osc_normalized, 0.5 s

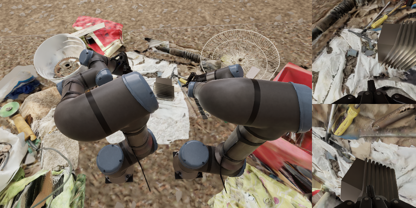R 417 -206 119, 29 66 -69, -91 -5 -42, 0. L 489 81 164, 26 -61 -75, -96 -21 -17, 0. Camera -188 -23 984, 50 -1 -87, -6 -100 -2

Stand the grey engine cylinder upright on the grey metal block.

[0.028, 0.023, -0.081, 0.083, 0.033, -0.030, 1.00, -0.061, -0.101, -0.101, -0.019, -0.071, -0.127, 1.00]
